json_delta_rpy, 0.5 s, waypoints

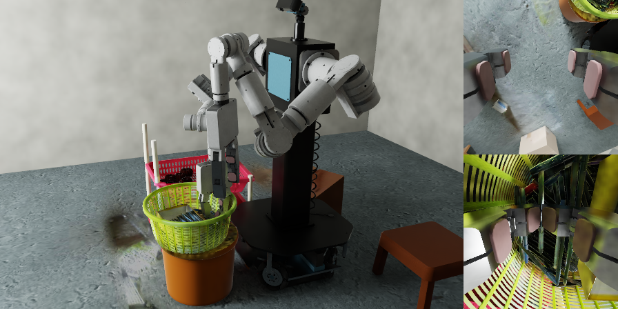R 377 23 329, 0 0 -100, 98 18 0, 14. L 459 415 673, -5 1 -100, -69 -73 3, 102. Camera 901 1675 1273, -32 -88 -34, -94 34 0

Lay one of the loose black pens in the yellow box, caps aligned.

{"right": {"position": {"x": 21.4, "y": -4.2, "z": 84.6}, "rotation": {"roll": -0.4, "pitch": 0.0, "yaw": 0.6}}, "left": {"position": {"x": 0.3, "y": -1.9, "z": 1.0}, "rotation": {"roll": 0.0, "pitch": 0.1, "yaw": 0.0}}}
